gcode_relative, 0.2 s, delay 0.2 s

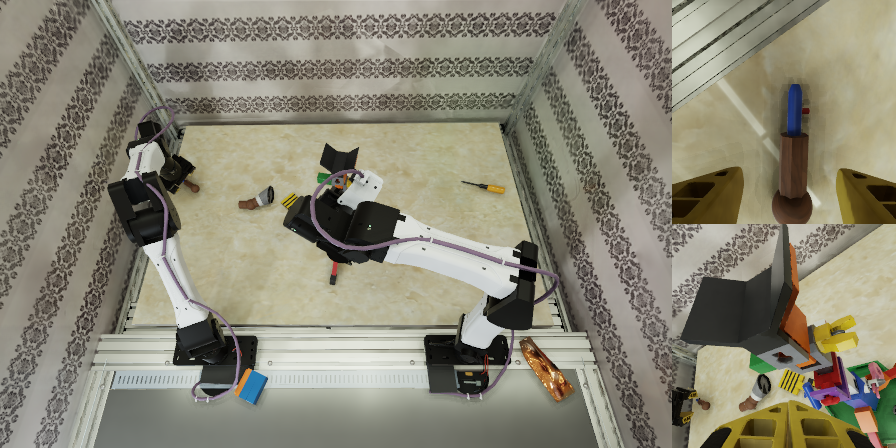R 246 0 330, 87 5 -49, -25 -80 -54, 0. L 499 483 46, 31 6 -95, 79 -57 23, 49. Camera -173 -11 966, 49 2 -87, 0 -100 -2

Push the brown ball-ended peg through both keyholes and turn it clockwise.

T2 G91 G1 X2.2 Y0.4 Z-5.3 A0.0 B0.0 C0.0 S48.8
